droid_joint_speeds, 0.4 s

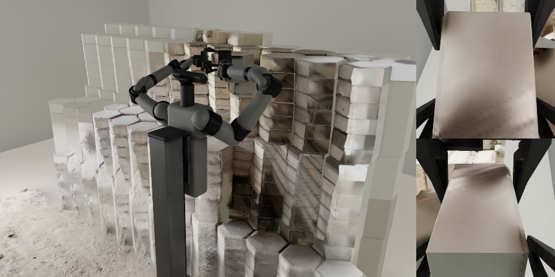R joints 31 155 117 -121 65 39 3, 452 138 1434, 76 65 1, -1 0 100, 89. L joints 34 109 79 -101 49 -48 -32, 482 200 1430, 47 -88 0, 0 0 -100, 90. Torso joints 689. Base. Camera -1118 -1108 1740, 71 61 -34, 65 -76 0

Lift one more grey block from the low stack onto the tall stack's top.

[0.00, -0.01, 0.00, 0.01, 0.00, 0.00, -0.01, 0.00, -0.01, 0.00, 0.00, 0.00, 0.01, 0.01, 0.00, 0.00, 0.000, 0.000, 0.000, 0.000]
